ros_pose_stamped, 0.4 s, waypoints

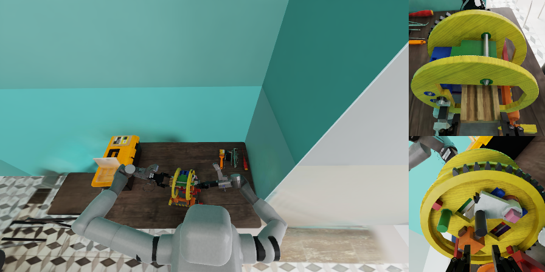R 360 52 166, -7 98 -17, 64 -9 -76, 29. L 381 253 194, -7 -84 -54, -100 7 1, 55. Camera -48 -1 1192, 64 1 -77, 0 -100 -1
right_pose: {position: {x: 0.3602, y: 0.0520, z: 0.1660}, orientation: {x: -0.711, y: -0.281, z: -0.197, w: 0.614}}
right_gripper: {position: 0.0289}
left_pose: {position: {x: 0.3815, y: 0.2526, z: 0.1945}, orientation: {x: 0.599, y: -0.643, z: 0.323, w: 0.352}}
left_gripper: {position: 0.0545}

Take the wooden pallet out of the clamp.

right_pose: {position: {x: 0.3602, y: 0.0521, z: 0.1661}, orientation: {x: -0.711, y: -0.280, z: -0.197, w: 0.614}}
right_gripper: {position: 0.0294}
left_pose: {position: {x: 0.3798, y: 0.2653, z: 0.1941}, orientation: {x: 0.610, y: -0.632, z: 0.329, w: 0.347}}
left_gripper: {position: 0.0131}
